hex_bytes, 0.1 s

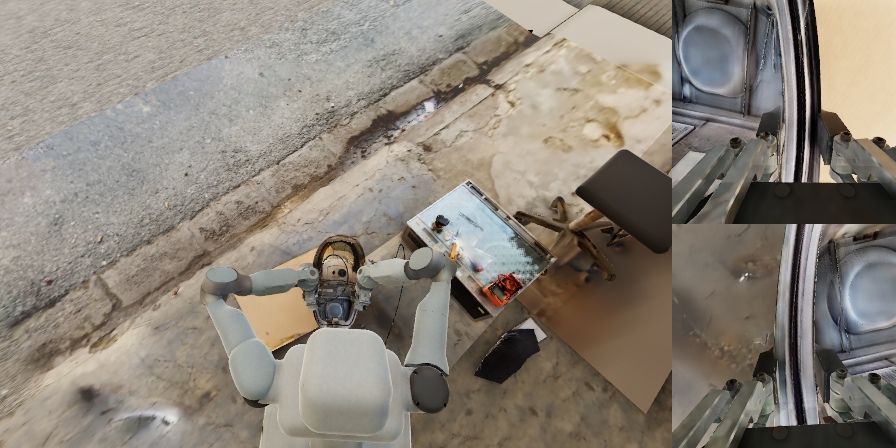R 97 1465 271, -14 97 -20, -98 -10 19, 26. L -109 1445 276, 4 99 -14, -99 2 -15, 25. Camera 1568, 0 90 44, 100 0 0

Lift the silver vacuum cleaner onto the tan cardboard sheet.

7FA7FF7FF800800800FFF7FB7FF7FF800800800FFF
